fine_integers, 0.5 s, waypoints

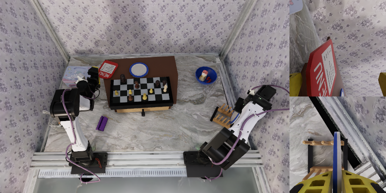R 209 -497 176, 37 -23 -90, -55 -83 -1, 8. L 489 294 131, 98 -19 -8, 5 -14 99, 87. Camera -171 -6 974, 50 1 -86, -1 -100 -1
20935,-49657,17559,28221,-8566,6585,788,48945,29410,13103,14376,10469,11276,8694

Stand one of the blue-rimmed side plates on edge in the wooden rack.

21514,-50014,16388,27981,-8467,6995,0,50286,29151,12034,14731,10821,10962,8719
